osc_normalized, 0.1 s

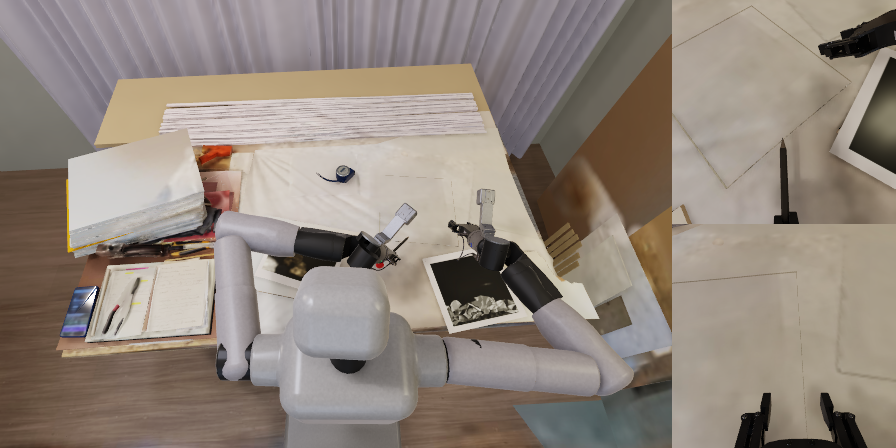R 462 -371 71, 72 2 -69, -9 -99 -12, 47. L 356 -142 75, 40 -39 -83, -70 -71 0, 6. Camera -149 19 1083, 52 1 -86, 1 -100 -1

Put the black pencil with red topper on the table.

[0.000, 0.000, 0.000, 0.000, 0.000, 0.000, -0.33, 0.006, 0.002, 0.000, 0.000, 0.000, 0.000, 0.99]
